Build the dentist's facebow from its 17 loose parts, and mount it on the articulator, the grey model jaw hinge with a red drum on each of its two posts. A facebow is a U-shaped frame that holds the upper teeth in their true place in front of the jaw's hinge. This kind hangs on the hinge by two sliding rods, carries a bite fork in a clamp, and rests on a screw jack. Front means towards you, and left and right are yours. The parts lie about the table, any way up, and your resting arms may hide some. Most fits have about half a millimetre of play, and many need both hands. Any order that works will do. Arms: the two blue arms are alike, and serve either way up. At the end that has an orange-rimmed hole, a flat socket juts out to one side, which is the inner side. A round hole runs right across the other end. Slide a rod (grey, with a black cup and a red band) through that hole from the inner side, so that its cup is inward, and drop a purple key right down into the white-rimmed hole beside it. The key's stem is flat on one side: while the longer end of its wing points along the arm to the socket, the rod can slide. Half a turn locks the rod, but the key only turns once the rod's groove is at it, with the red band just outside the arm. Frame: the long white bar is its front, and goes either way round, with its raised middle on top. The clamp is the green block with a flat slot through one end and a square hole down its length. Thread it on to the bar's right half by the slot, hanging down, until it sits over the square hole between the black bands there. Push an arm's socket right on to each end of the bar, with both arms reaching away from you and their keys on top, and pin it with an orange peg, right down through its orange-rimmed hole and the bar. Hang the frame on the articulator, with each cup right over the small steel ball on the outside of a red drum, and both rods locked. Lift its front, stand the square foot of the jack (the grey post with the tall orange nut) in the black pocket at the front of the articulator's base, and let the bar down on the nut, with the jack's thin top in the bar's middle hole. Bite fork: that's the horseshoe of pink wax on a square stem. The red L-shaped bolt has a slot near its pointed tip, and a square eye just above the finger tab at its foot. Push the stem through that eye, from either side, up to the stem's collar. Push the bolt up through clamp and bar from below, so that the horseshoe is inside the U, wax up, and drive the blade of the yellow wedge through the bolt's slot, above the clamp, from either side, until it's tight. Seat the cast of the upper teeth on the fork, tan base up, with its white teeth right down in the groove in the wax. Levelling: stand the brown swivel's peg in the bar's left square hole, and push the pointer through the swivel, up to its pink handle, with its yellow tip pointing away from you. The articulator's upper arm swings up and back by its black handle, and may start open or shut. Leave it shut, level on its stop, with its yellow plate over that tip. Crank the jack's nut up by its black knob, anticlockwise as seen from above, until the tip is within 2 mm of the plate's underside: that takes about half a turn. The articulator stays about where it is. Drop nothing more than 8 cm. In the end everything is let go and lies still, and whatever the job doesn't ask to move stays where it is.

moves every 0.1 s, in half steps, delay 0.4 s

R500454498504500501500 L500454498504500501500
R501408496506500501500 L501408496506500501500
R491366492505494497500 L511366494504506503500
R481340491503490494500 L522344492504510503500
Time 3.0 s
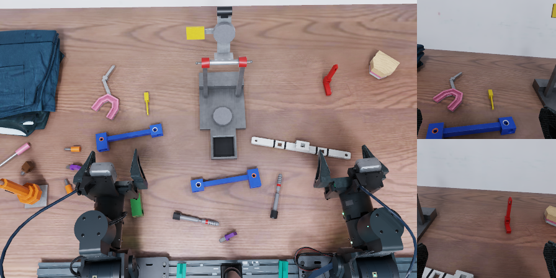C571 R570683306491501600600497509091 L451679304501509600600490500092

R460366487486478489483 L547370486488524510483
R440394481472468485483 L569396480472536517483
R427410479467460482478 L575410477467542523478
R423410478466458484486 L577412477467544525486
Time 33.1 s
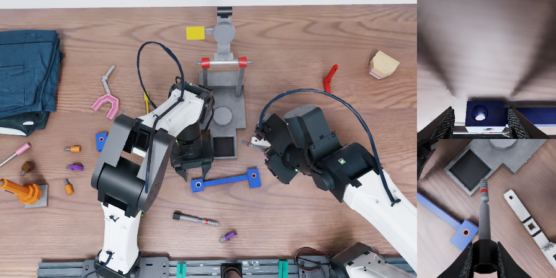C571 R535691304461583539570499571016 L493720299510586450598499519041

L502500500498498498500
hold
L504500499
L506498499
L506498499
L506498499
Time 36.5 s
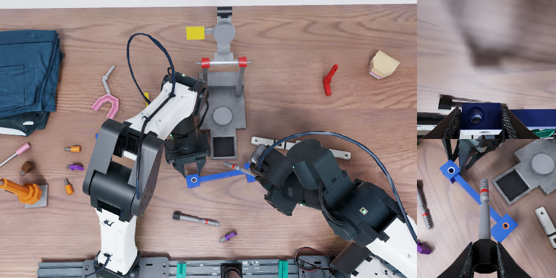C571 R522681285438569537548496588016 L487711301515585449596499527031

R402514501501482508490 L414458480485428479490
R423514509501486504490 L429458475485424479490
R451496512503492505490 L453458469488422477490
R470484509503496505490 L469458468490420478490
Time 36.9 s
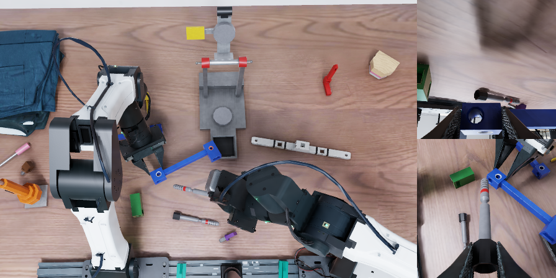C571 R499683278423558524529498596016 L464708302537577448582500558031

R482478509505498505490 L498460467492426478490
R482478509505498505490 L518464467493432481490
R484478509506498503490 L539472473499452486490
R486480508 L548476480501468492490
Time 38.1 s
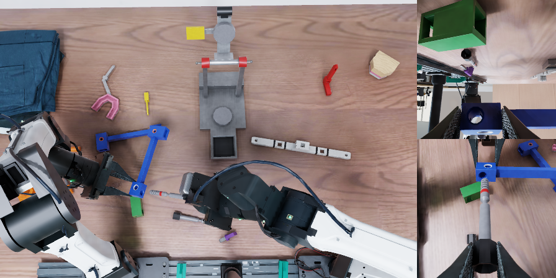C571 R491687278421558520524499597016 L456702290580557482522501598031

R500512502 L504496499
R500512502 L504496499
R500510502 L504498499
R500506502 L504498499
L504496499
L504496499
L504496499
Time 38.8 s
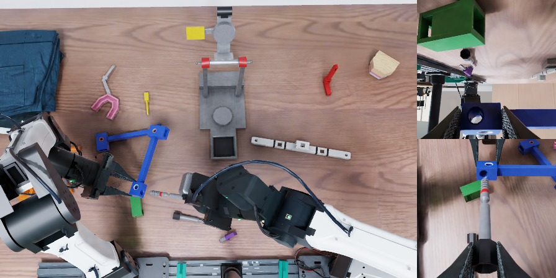C571 R491688278422559519524500597016 L456702290581556482521501598031

L504496499
R500496502 L504498499
R500496502 L502498498
R500496502
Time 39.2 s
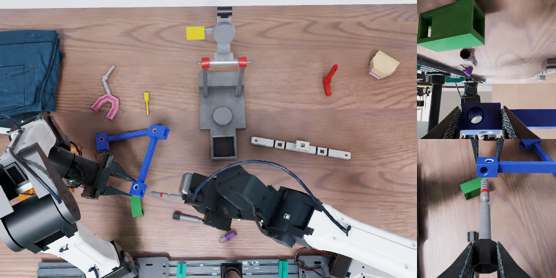C571 R491689278422560519524501597016 L456702290581556482521501598031

R498496502
R498496502
R498496502
R481486507503504505490
R463476512507510507490
R461476513507510507490
R469476517505508507490
R481482515503506505490
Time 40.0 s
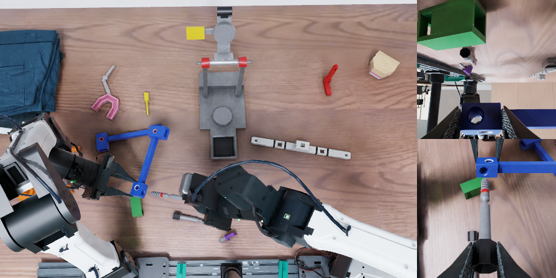C571 R491689277423560519524501597016 L457702290581555482521502598031

R484484511503504507490
R486482510505502507490
R488482508503502507490
R496498499500498502490
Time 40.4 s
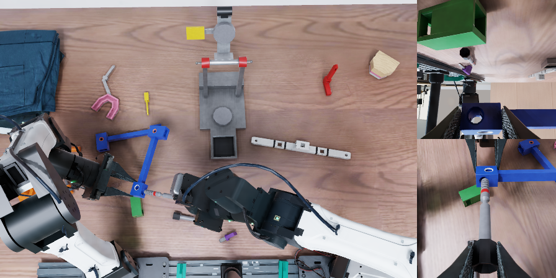C571 R487689278423560522527500596016 L456702290581555482520502598031

R504514491496496499490
R504512491
R503512492
R503512492
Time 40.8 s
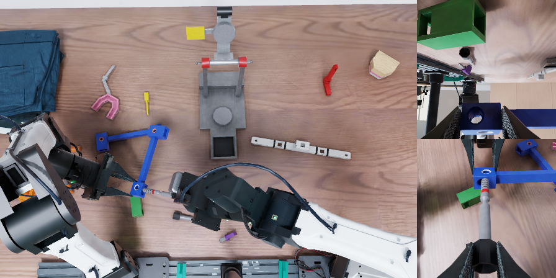C571 R486689279423559523528500596016 L456702290581556483520501598031

R503512492
R503512492
R503512492
R503510494
R501506496
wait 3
R499504508502498500490
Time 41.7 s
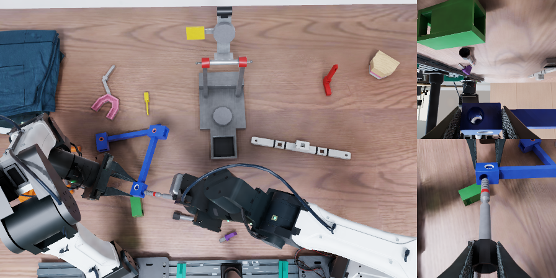C571 R487690278423560521527501596016 L456702290581556483520501598031

R497508516506498503490
R483494513507496505490
R475480506507494507490
R474476510507498505490
R476476518509500504490
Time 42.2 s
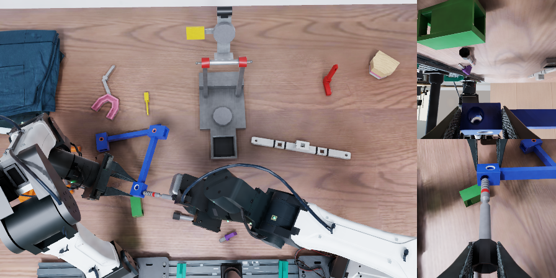C571 R486690278422558521526501597016 L456702290581556483520501598031

R479474516509500506490
R483472515509500506490
R493486505504500503490
R500502498498500500490
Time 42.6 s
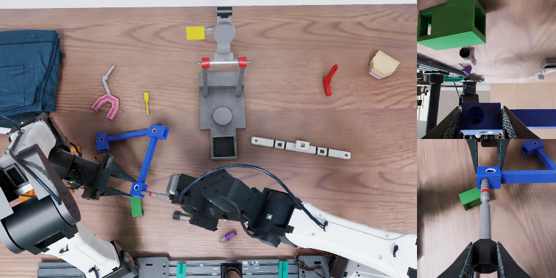C571 R484692279421558520525500597016 L456702290581556483520501598031

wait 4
R483490505501500504508 L500500500500500500508
R467478512503500507500
R460482517505502507500
R460482521507504505500
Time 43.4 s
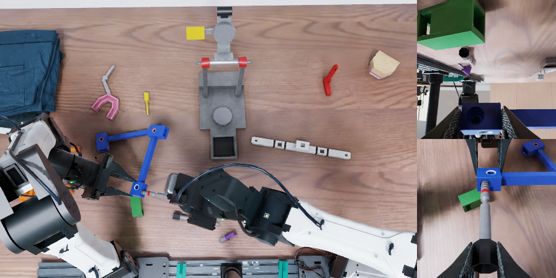C571 R484692279421558520525500597016 L456702290581556483520501598031

R462484520507504505500
R462482520507504505500
R460482517505504505500
R458484519505504505500
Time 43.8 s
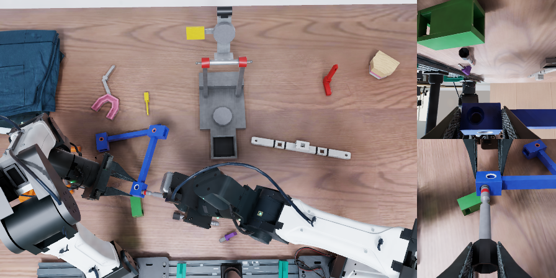C571 R480694280421558520525501597017 L456702290581556483520501598031

R458484519505504507500
R460484519505502507500
R469480517505504505500
R477476514505504505500
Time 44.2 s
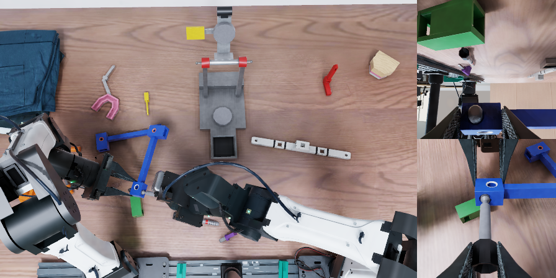C571 R476696281421558520525501597017 L456702290581556483520501598031

R483472513507504505500
R486472512507502505500
R491486504504500503500
R500502498500498500500
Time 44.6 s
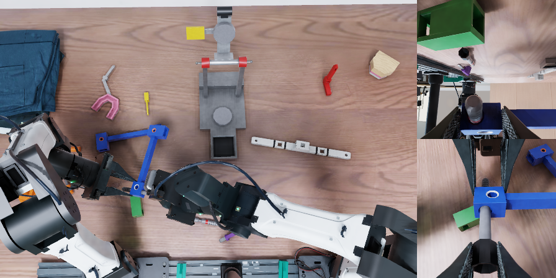C571 R473697282421558520525501597017 L456702290581556483520501598031

R498502498
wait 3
R500500500500500500514 L500500500500500500490
R500500498500500500512
R500500498500500500506
hold
hold
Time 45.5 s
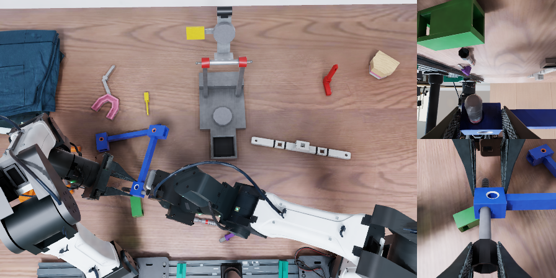C571 R473697282421558520525501597022 L456702290581556483520501598031

hold
hold
hold
hold
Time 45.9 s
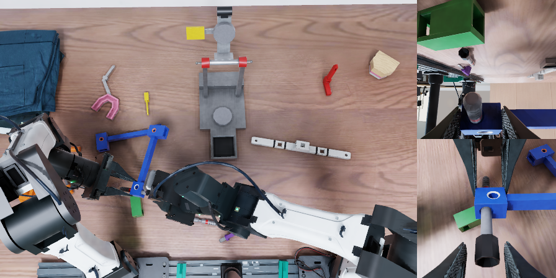C571 R473697281421558520525501597029 L456702290581556483520501598031

hold
R522474504504502503500 L524498500501510506490
R545448508506502503500 L551498501502520511490
R561436511506510503500 L581506500503532515490
R562430517507516507500 L597514501503536517490
R583450533505530505500 L610514508505538517490
R608472544504542501500 L617510515507536518490
R632476556504558501500 L622518512505538519490
R647472563504568503500 L623526514504540523490
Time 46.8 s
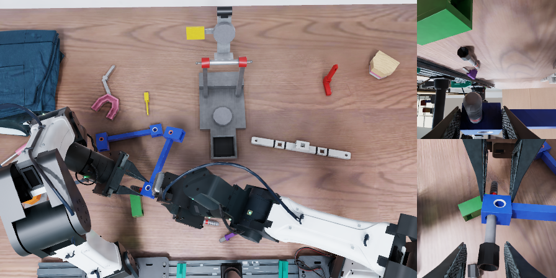C571 R479691279421558521526501597029 L467702290573563472537499593031

R656470569506574503500 L630528511506540521490
R658470569506576503500 L634534510506540523490
R661470568506578503500 L637534508510540522490
R663472566508578503500 L640534513517542519490
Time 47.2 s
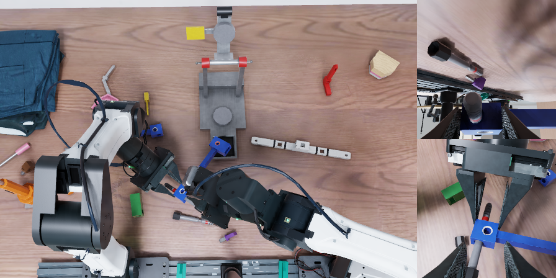C571 R498688283428558537546500589029 L488705290557571458561498579031

R663472564508578503500 L638534511519542518490
R664474558506576501500 L637536508520542516490
R662458558510572502500 L619534507518540511490
R660440557516570501500 L603534506519538507490
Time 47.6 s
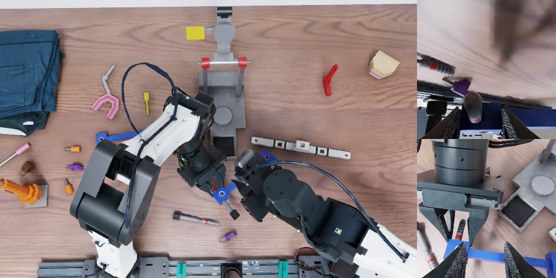C571 R522684291446557562575500566029 L512708289538578450580500560031

R644440548516560503500 L576532508515530505490
R629442539514552502500 L559530509513524504490
R600448532512540502500 L533526508509516504490
R575456526508528499500 L517524507508510503490
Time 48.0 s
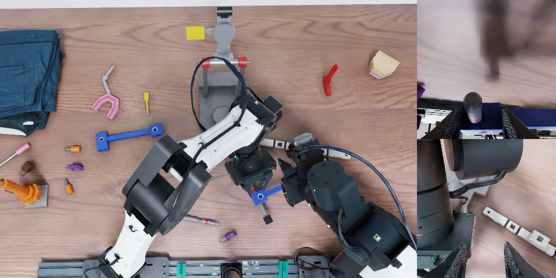C571 R546681301474555579595500531029 L534710289523584450592499540031

R542462516508514499500 L509522506506508503490
R521466510507506497500 L509520506504506503490
R504484503502500498500 L503524505500504502490
R498502500500500500500 L499530506495500503490
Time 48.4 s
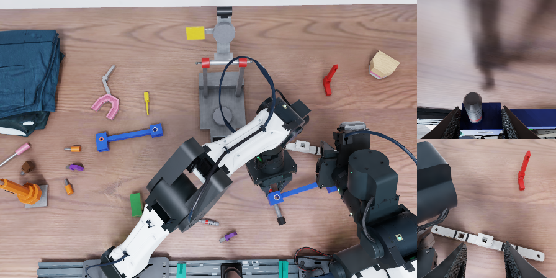C571 R564677307496551586600501504029 L540711289519586452594498533031

L499528504
L500528500
L502526500
R502498498 L502526500
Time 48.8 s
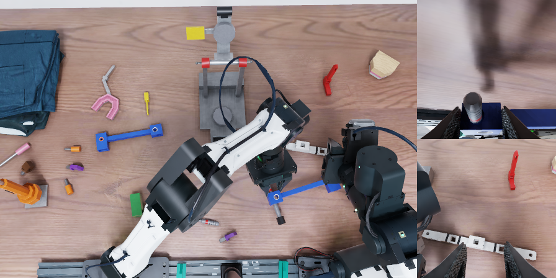C571 R566677307498552585600501502029 L540712289519586452594498533031

R502498498 L502526500
R502496500 L502526500
R504496501 L502526500
R504496499 L502520502
R504498499 L504508503
R504496501 L505500505
